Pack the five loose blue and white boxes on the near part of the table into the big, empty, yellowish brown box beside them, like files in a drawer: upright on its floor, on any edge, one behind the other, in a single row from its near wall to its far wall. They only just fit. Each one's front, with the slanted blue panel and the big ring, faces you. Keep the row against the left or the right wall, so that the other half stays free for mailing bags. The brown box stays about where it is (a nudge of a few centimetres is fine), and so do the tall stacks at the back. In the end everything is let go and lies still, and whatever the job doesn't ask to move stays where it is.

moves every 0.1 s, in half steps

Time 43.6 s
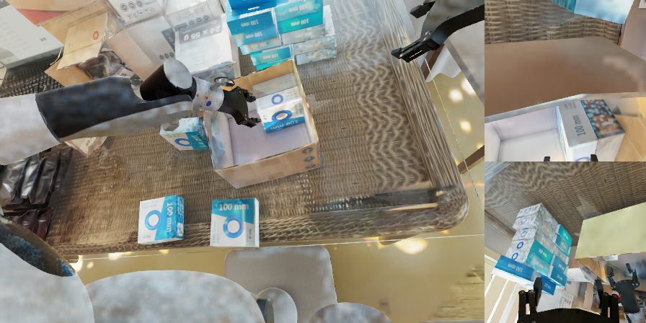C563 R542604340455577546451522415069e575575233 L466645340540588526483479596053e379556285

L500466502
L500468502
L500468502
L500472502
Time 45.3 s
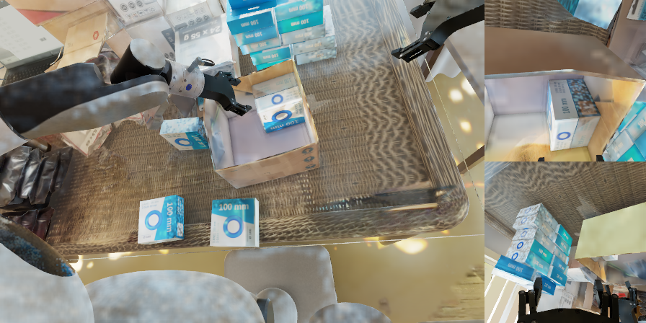C563 R542604340455577546451522415069e575575233 L461631342542585532465483592068e371550280

L433496508489456487500e439508483
L421498503487454487500e436510478
L412506490483452490500e432512474
L405510482480452494500e434514472
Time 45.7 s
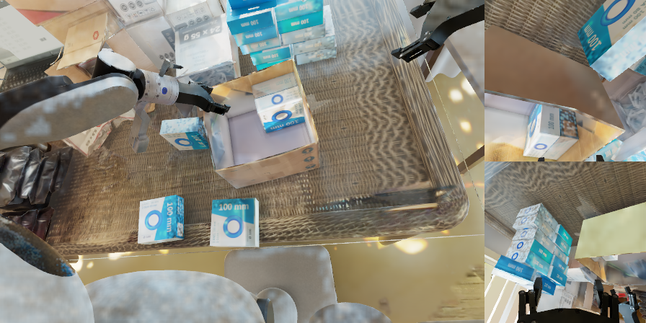C563 R542604340455577546451522415069e575575233 L445631342537586536435496576068e359552276

L408514470480456496500e436516470
L413516460480462500500e442516469
L424516455480468502500e450516472
L437514457482474502500e460514474
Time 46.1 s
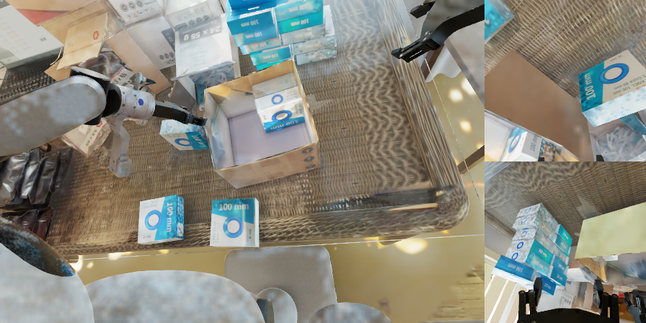C563 R542604340455577546451522415069e575575233 L428634334527591532417505556068e348555271

L453512464486482501500e470510479
L472508478492490501500e481506486
L487504491e492504495
L496502498
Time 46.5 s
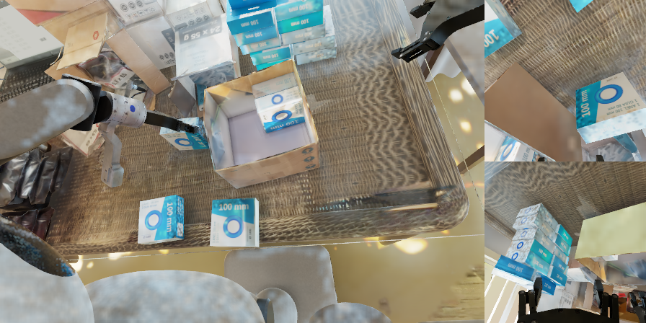C563 R542604340455577546451522415069e575575233 L424635330525592529414507550068e344556268

hold
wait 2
L480516494494492499500e490510497
L434554478476472500500e471534487
L378602449456450502500e450562474
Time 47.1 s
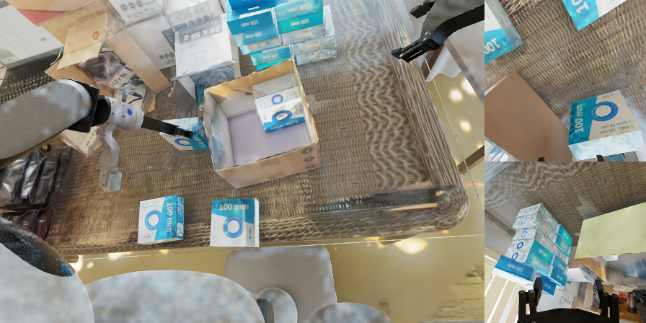C563 R542604340455577546451522415069e575575233 L415642327521595521408512537068e341561266

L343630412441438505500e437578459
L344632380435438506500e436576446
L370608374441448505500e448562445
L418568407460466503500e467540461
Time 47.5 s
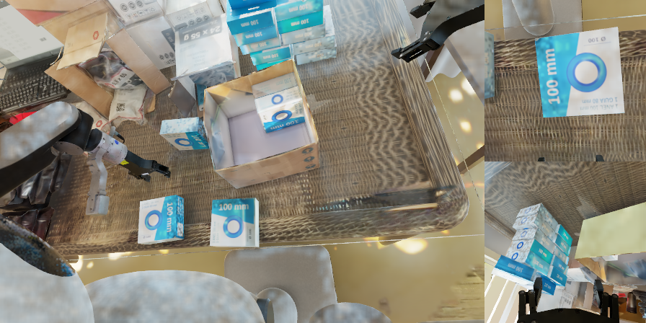C563 R542604340455577546451522415069e575575233 L387664306515598488401515494068e330573258

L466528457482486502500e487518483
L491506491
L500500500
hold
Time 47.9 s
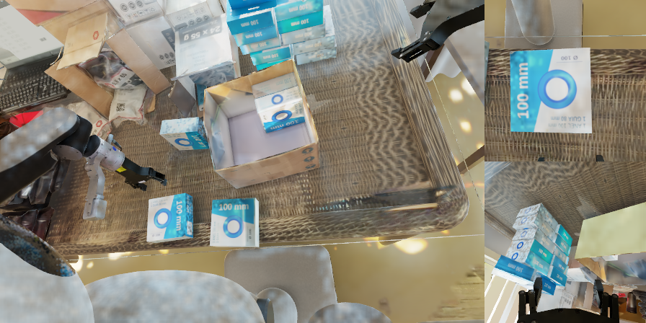C563 R542604340455577546451522415069e575575233 L385667302515598484401514489068e329575256

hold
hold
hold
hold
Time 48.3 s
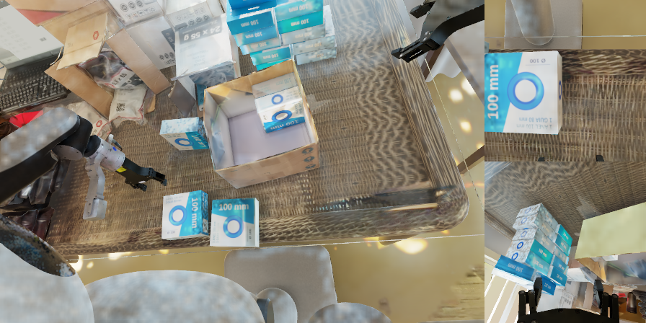C563 R542604340455577546451522415069e575575233 L385667302515598484401514490068e329575256

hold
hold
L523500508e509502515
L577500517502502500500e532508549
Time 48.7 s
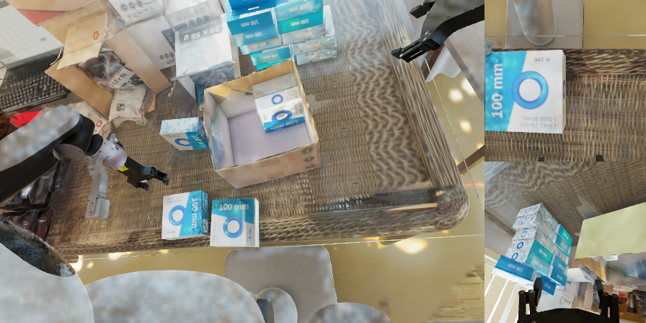C563 R542604340455577546451522415069e575575233 L389667303515598484402513489068e331576258

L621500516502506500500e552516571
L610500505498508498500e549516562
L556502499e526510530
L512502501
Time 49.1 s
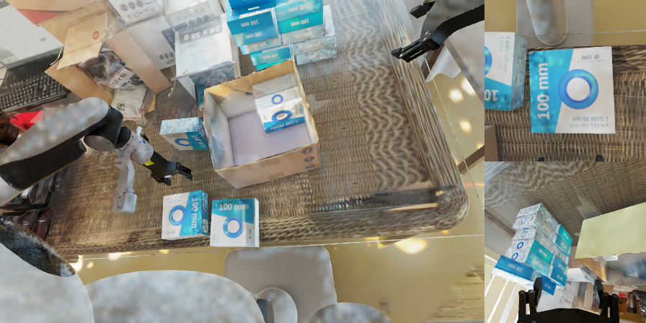C563 R542604340455577546451522415069e575575233 L405667304515597483401514492068e338578267

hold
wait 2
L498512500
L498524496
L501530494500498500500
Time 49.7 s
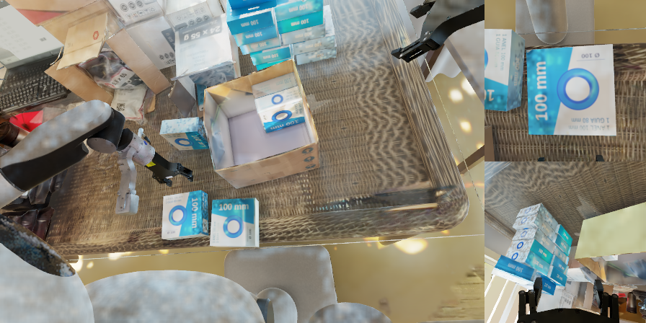C563 R542604340455577546451522415069e575575233 L405669305515597484401514492068e338579268

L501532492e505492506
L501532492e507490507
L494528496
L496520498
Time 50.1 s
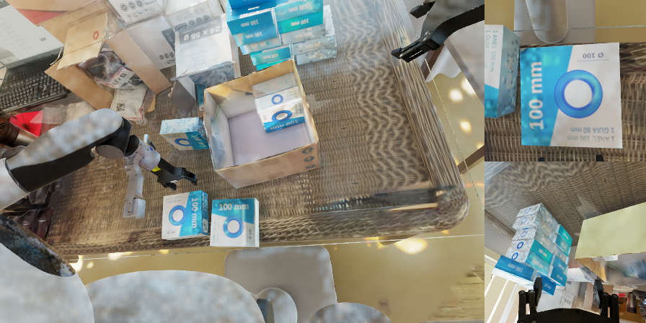C563 R542604340455577546451522415069e575575233 L405675303516597484401514491068e339579269

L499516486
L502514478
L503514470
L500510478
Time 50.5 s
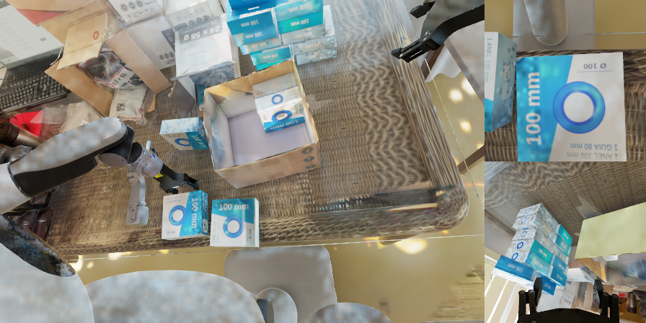C563 R542604340455577546451522415069e575575233 L405677299515597484401514491068e338580268

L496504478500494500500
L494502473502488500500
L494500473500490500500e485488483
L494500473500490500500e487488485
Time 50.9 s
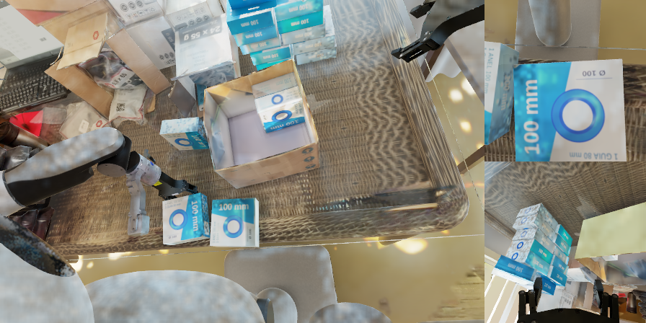C563 R542604340455577546451522415069e575575233 L405678295516598485402514485068e335580265

L494498473500488500500
L496500474500488500500
L496500474500488500500
L497500470500488500500
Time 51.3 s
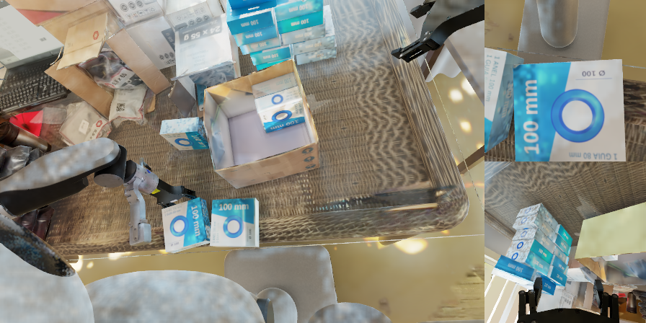C563 R542604340455577546451522415069e575575233 L404678290517598488404514476068e332579261

L496500472498490500500
L498500472498490500500
L498500472500488500500
L500500472500490500500
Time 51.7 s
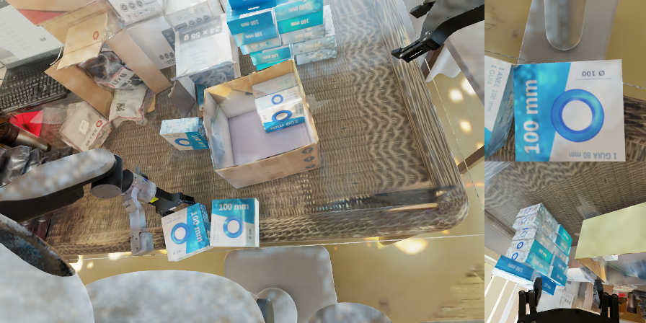C563 R542604340455577546451522415069e575575233 L404678285518598489406514468068e330579257

L500500472500490500500
L501500470500488500500
L501502470498488500500
L495494490
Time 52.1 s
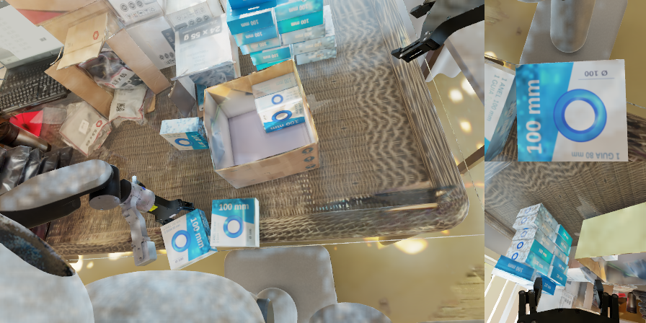C563 R542604340455577546451522415069e575575233 L404678280519598490409514461068e328579254

L491484507
L493484515
L497478514e500480498
L499472506e498478496
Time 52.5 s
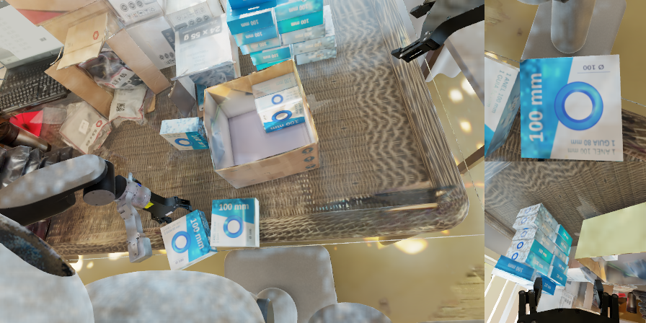C563 R542604340455577546451522415069e575575233 L403674282519598489409514460068e327578253

L499468506
L498470504
L499468506
L500468504
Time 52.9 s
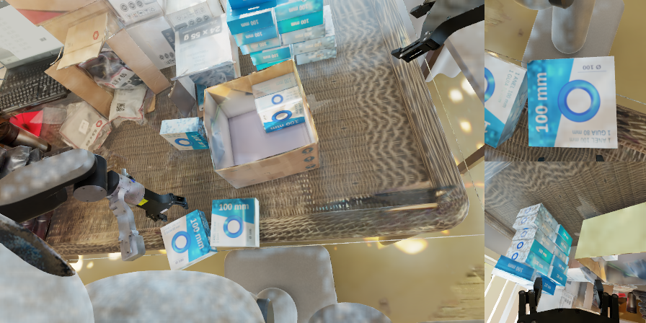C563 R542604340455577546451522415069e575575233 L403668282519598489409513461068e327575252

L500468504
L500474504e499478494
L500486504e500480498
L500496502
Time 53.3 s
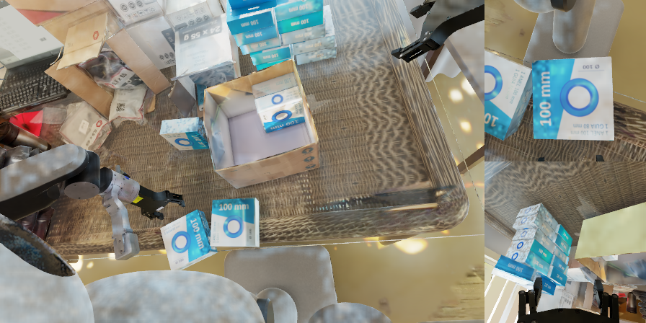C563 R542604340455577546451522415069e575575233 L403664283519598490409514461068e327572251

hold
hold
hold
L502498498e498502498
L508498495498498496500e498506498
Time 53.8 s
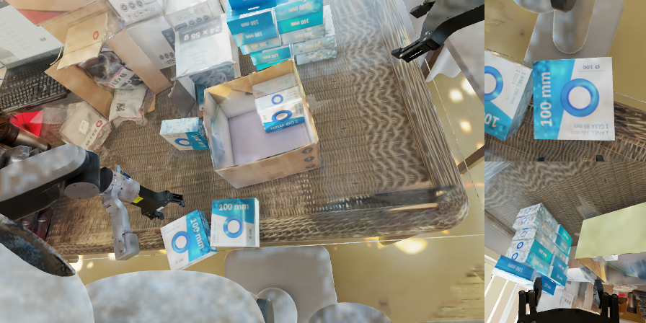C563 R542604340455577546451522415069e575575233 L403664282520597490409514461068e327573251

L517500489493496491500e496514498
L525500486489492489500e496522500
L532498483487488487500e496530498
L536496479483486485500e494536496
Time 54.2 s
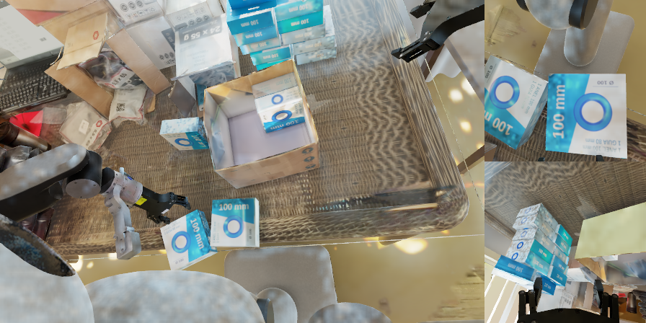C563 R542604340455577546451522415069e575575233 L409663279529594483413518454068e326577251

L538494477481484482500e495540494
L540492477477482482500e495544490
L538488475476480480500e495546486
L538484477474478480500e494548479
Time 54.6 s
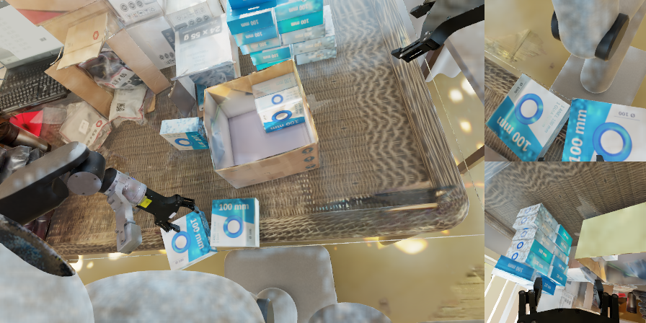C563 R542604340455577546451522415069e575575233 L417661275542587475421522442068e325584249

L534480479470474479500e492548475
L530476482468474477500e493546469
L523476486468472477500e493542463
L517474489468470479500e491538459
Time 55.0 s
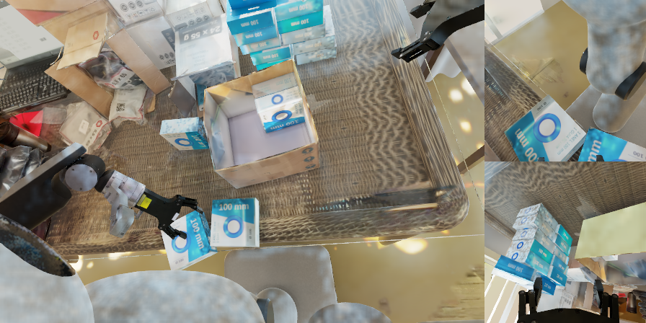C563 R542604340455577546451522415069e575575233 L424654271563570466439518423068e324594243

L509472493468470479500e492534457
L500470498467472481500e492530455
L492470501465472481500e494526455
L487470507467472481500e494518453
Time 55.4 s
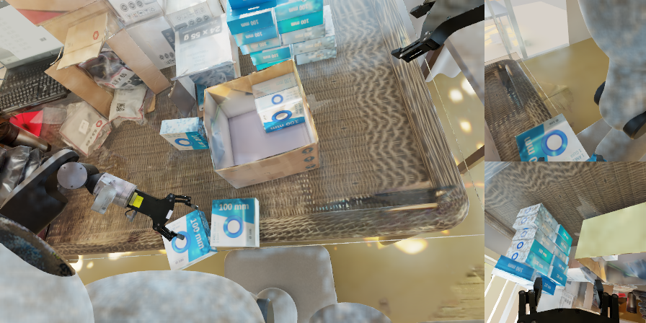C563 R542604340455577546451522415069e575575233 L425647271579551466458506410068e323600234

L479474508469472485500e494512453
L475474510471474485500e494508455
L473476510473476486500e494502457
L471480512473476488500e495498461
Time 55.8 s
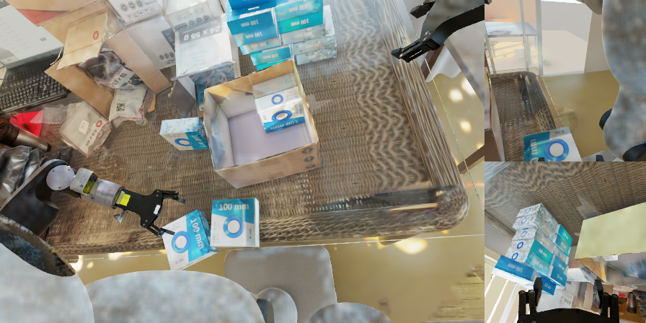C563 R542604340455577546451522415069e575575233 L421640274590535473474491404068e321601226

L469480511475478490500e495496463
L469482511479482492500e497494468
L471482510483484492500e496492474
L473484508485486493500e496490478
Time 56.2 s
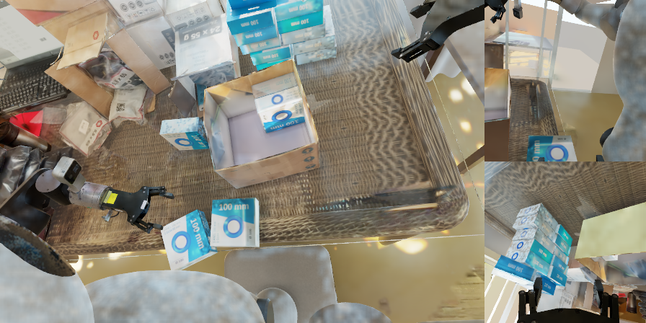C563 R542604340455577546451522415069e575575233 L416636276595525480486479403068e321600220

L475488506486490495500e498490482
L479492506490492495500e497492488
L486494505492494497500e499494490
L490498501494496499500e499496494
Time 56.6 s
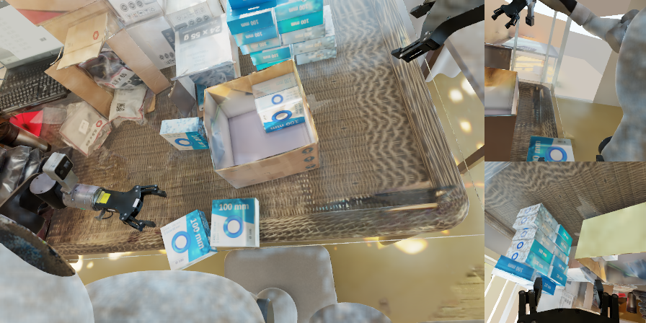C563 R542604340455577546451522415069e575575233 L412634277596521484490473404068e320599217

L496500502e500498496
hold
hold
hold
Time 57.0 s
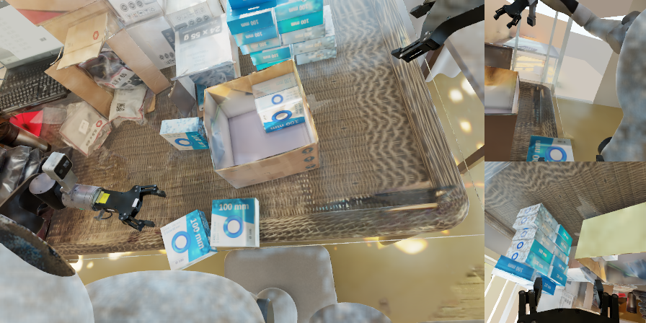C563 R542604340455577546451522415069e575575233 L412634277596521484490472404068e320599217

hold
L500500498500500498500e500502498
L506502495495498494500e503512492
L513504489487494485500e507524485
L519506484480490478500e512536473
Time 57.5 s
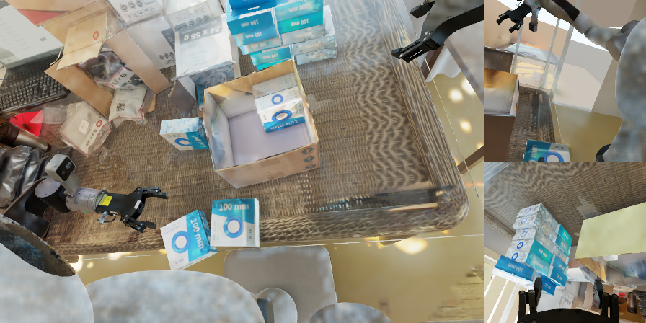C563 R542604340455577546451522415069e575575233 L414634276598513486491467406068e321602215

L520510482474484474500e518544459
L518512479469480469500e523548446
L510514477463476467500e530548432
L500518480459470466500e535542417
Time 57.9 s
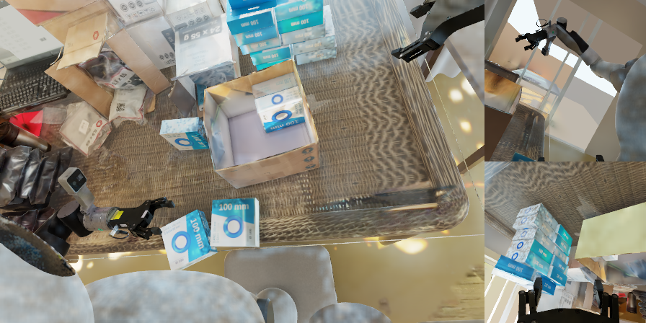C563 R542604340455577546451522415069e575575233 L416636273599490500495448415068e326611204

L490526481457464468500e542530405
L476532478454462470500e547516396
L464538473454460472500e551500392
L452544470456456478500e554482390
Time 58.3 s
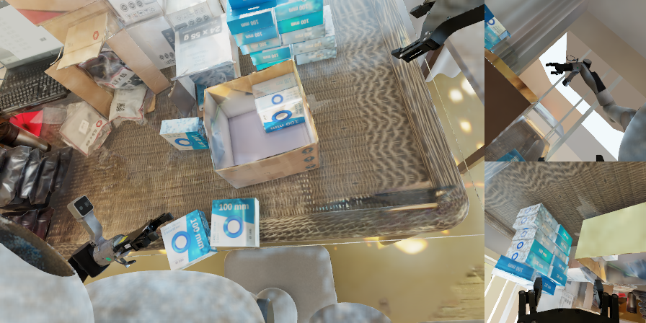C563 R542604340455577546451522415069e575575233 L411641269591475532503425434068e336613184

L443548463455456482500e555466394
L437548457457458486500e554456404
L438548455461460491500e551448416
L442542453466466495500e546448432
